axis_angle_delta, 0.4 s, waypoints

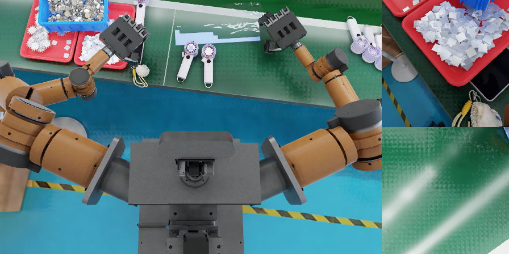R 617 -360 18, 21 3 -98, -98 5 -21, 80, tips -96 -73 150, -125 -151 153, -101 -171 151, -37 -90 43, -19 -109 35. L 495 240 116, 7 8 -99, 99 -8 7, 63, tips -95 71 152, -112 136 153, -88 155 151, -37 90 42, -19 109 35. Camera -154 20 1358, 23 -1 -97, 0 -100 1

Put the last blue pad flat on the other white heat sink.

right position: -2.6 0.2 -0.1; rotation: -0.09 -0.02 -1.00 0.5; thumb: 0.0 -0.1 -0.1; index: 0.0 0.0 0.0; middle: 0.0 0.0 0.0; ring: 0.0 0.0 0.0; little: 0.0 0.0 0.0
left position: 0.0 0.0 0.0; rotation: 0.86 -0.51 0.00 0.1; gripper: 6.2; thumb: 0.1 0.1 -0.1; index: 0.0 0.0 0.0; middle: 0.0 0.0 0.0; ring: 0.0 0.0 0.0; little: 0.0 0.0 0.0
